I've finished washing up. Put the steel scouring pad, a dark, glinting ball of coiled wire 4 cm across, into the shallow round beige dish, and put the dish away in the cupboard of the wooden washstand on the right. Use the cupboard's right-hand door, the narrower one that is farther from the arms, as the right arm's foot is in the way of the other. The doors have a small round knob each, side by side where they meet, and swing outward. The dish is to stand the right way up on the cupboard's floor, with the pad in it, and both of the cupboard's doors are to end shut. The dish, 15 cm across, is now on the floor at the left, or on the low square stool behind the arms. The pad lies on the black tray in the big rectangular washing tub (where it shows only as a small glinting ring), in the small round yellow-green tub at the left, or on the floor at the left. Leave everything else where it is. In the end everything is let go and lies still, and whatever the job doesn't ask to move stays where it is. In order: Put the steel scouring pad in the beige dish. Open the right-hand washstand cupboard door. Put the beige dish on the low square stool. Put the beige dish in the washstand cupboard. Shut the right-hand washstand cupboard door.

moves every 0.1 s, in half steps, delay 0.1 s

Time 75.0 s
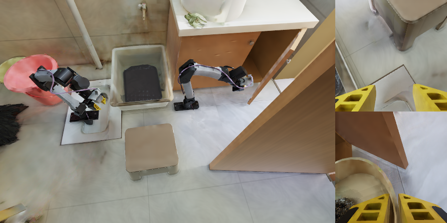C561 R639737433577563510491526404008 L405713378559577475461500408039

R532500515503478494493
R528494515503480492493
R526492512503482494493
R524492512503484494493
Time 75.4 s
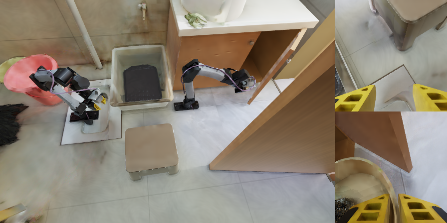C561 R643740434576563516498526403008 L405713378559577475461500408039

R523496510503484496493
R520498511503484496493
R517496509502486498493
R511494510504488499493
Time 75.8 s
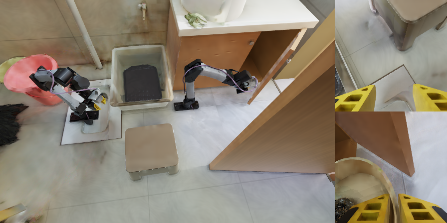C561 R646741435576562519503526403008 L405713378559577475461500408039

R507490509504490499493
R505492509504492499493
R503492507504492499493
R503494507504492499493
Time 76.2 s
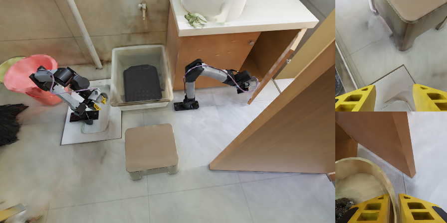C561 R647741435576562520504526403008 L405713378559577475461500408039

R503494507502494500493
R501498506
R499502504
R495506503
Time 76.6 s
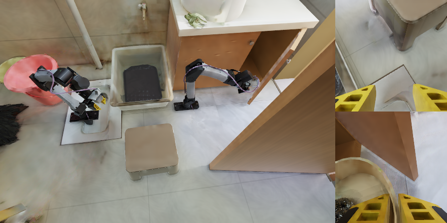C561 R648739435576560522507527404008 L405713378559577475461500408039

R496508501
R496508501
R496508501
R496506501
R496506499
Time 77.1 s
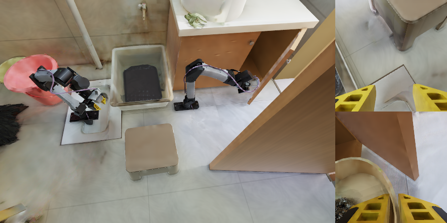C561 R648739436576561523507527404008 L405713378559577475461500408039

R498504498
hold
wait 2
R498504498500516500493
R495506495500532500493
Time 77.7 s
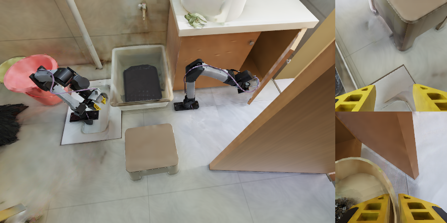C561 R647740436576561523507527404008 L405713378559577475461500408039

R519508511498538498493
R542508529499536494493
R546498519500528490493
R560494519498522490493
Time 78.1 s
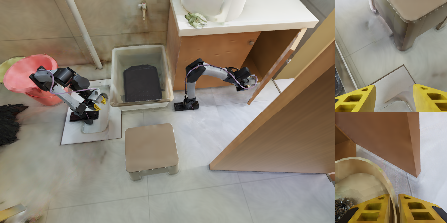C561 R649743441576564514496525403008 L405713378559577475461500408039

R569480525498516486493
R573466528497512481493
R572468544499504482493
R567474551499502484493
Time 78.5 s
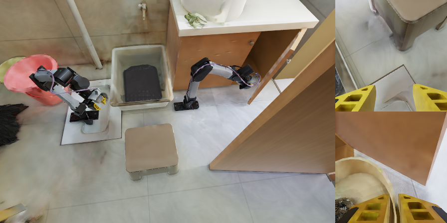C561 R657746446576564510493524403008 L405713378559577475461500408039

R561478548500502486493
R560482554500498486493
R560484558500496486493
R556482553500496486493
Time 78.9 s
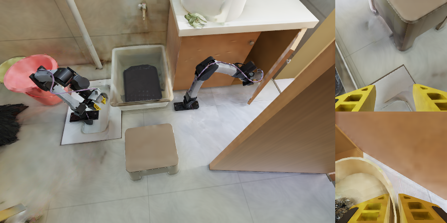C561 R664747455577563512497523403008 L405713378559577475461500408039

R557484560502492488493
R557486562502486488493
R552486557502486490493
R544494566503476494493
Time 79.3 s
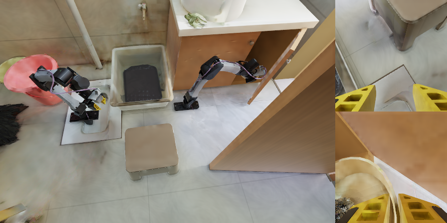C561 R673748466577562517504523403008 L405713378559577475461500408039

R539500577505466497493
R528498565505470497493
R516508567502462500493
R507514570502456502493
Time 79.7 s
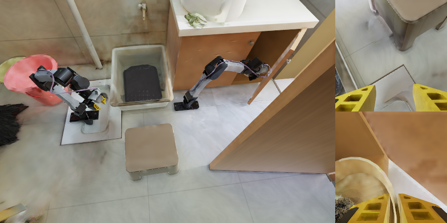C561 R679750475574561529517525405008 L405713378559577475461500408039

R511518575502446502493
R508524576502442502493
R503532571502440502493
R500538567502438502493
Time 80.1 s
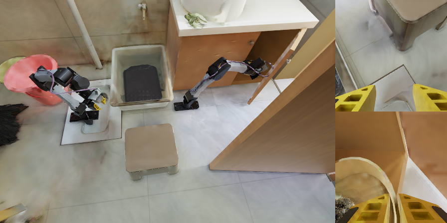C561 R682752484566561543535526410008 L405713378559577475461500408039

R496542566502438502493
R491544567502436502493
R487550571502440502493
R482550574502444502493
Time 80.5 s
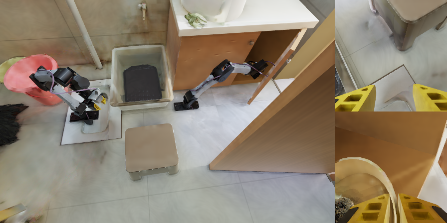C561 R684760496549561562561527426008 L405713378559577475461500408039

R478544563501454504493
R473540556501464504493
R468536550501472506493
R471532544503476507493
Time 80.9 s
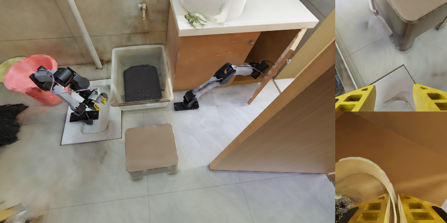C561 R685767504537561570574526438008 L405713378559577475461500408039

R478526537503482507493
R482526524503486507493
R482526513503490507493
R485526508503492507493
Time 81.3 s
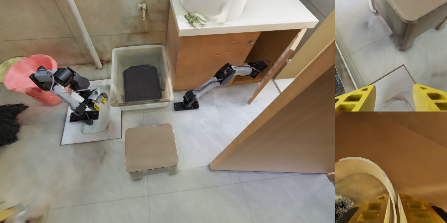C561 R683770508532561572578526443008 L405713378559577475461500408039

R485528508503494505493
R485534508503494507493
R485538508503494507493
R487526508503494505493
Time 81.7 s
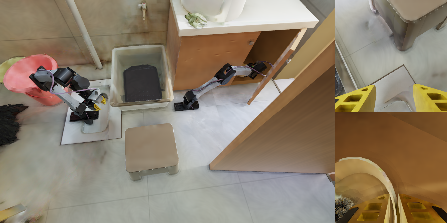C561 R683772508531562572578526444008 L405713378559577475461500408039

R487522508503494505493
R485522508503494507493
R485518508503494507493
R487518508503494507493
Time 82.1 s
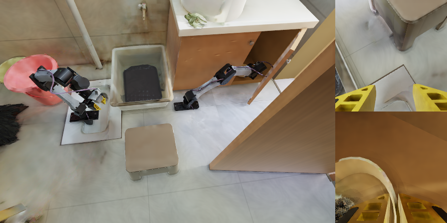C561 R683773508531561572579526444008 L405713378559577475461500408039

R485518508503494507493
R487518506503496505493
R489516504
R493508503
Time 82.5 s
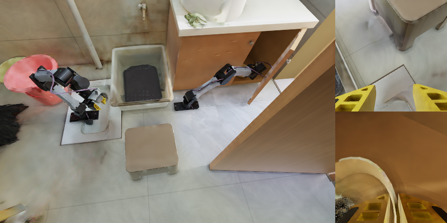C561 R682775509529561574579528446008 L405713378559577475461500408039

R496502501
R496504499
R498504498
R498504498
